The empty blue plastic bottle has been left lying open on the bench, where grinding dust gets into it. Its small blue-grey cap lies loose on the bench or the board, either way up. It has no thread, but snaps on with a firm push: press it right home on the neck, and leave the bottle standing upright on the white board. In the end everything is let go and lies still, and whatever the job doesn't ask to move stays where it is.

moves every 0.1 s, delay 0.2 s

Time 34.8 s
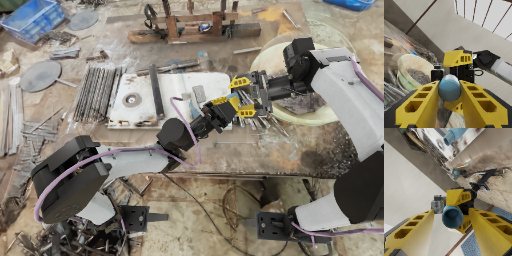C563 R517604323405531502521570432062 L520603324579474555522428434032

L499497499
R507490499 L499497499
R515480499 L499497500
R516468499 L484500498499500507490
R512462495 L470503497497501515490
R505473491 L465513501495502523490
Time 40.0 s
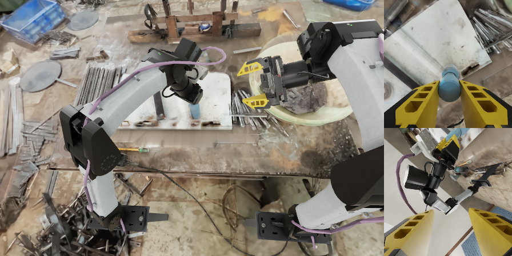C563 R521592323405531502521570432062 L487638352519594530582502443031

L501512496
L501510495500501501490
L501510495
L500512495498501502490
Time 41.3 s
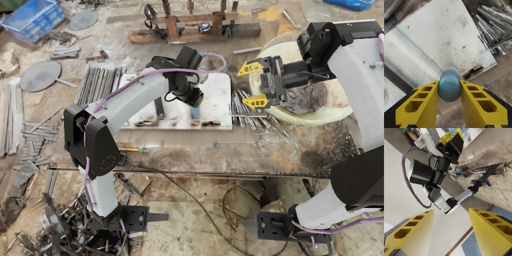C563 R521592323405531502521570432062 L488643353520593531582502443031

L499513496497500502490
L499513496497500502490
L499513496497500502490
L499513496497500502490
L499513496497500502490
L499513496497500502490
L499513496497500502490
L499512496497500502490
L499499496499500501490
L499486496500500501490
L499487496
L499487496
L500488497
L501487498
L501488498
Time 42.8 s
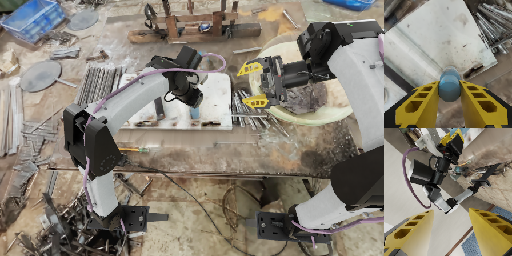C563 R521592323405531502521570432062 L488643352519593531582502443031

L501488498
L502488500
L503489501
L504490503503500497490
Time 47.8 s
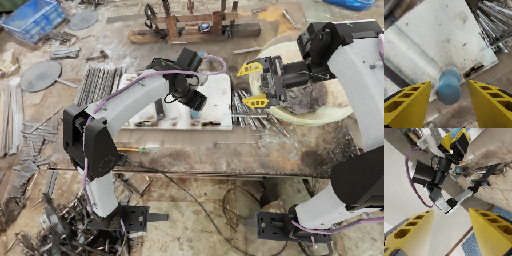C563 R521592323405531502521570432062 L487644351518593531582503443062

L498479496
L495460491
L491443487
L490432485
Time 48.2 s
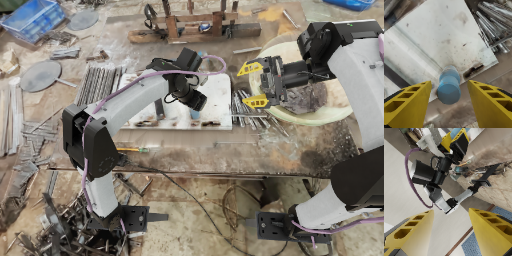C563 R521592323405531502521570432062 L487643351518593531582503443062

L491451486
L491478487497500502500
L493501489495500504500
L495508492494500504500
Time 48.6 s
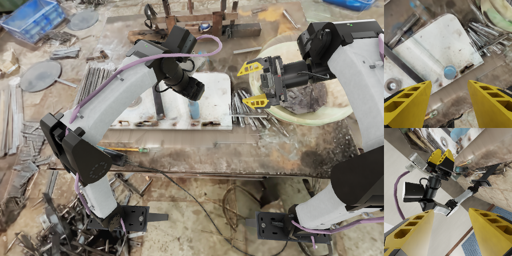C563 R521592323405531502521570432062 L486625350522591536582503443062

L498506495496500503500
L499505497497500502500
L500504499
L501504501
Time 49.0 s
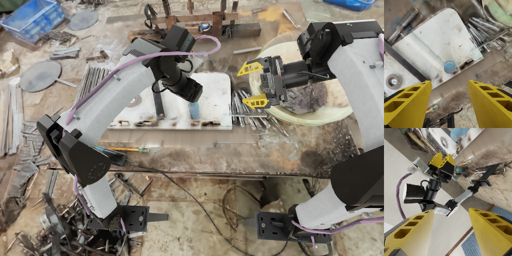C563 R521592323405531502521570432062 L484624347520592533582503443062

L502505501
L502504501
L501504500
hold
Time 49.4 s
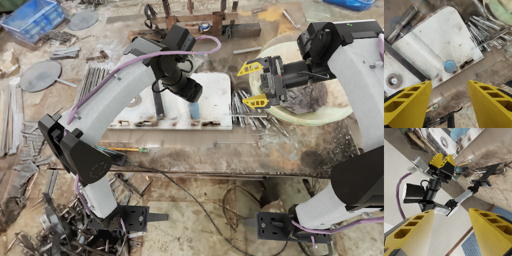C563 R521592323405531502521570432062 L484624347519593532582503443062

hold
hold
hold
hold
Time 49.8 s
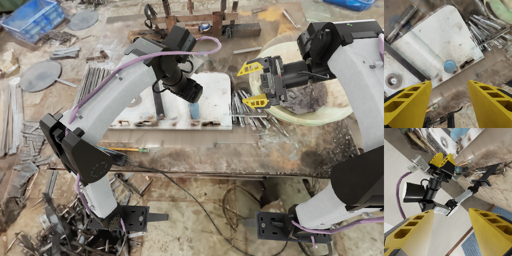C563 R521592323405531502521570432062 L484625347519593531582503443062

hold
hold
hold
hold
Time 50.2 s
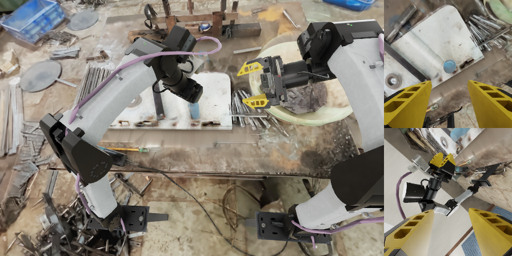C563 R521592323405531502521570432062 L485625347519593531582503443062

hold
hold
hold
hold
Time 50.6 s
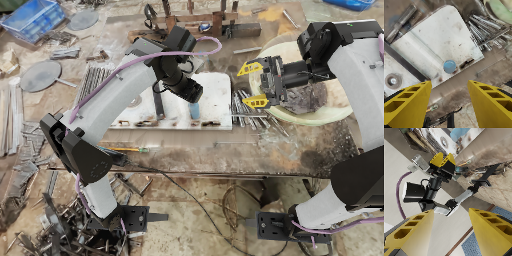C563 R521592323405531502521570432062 L485625347519593531582503443062

done
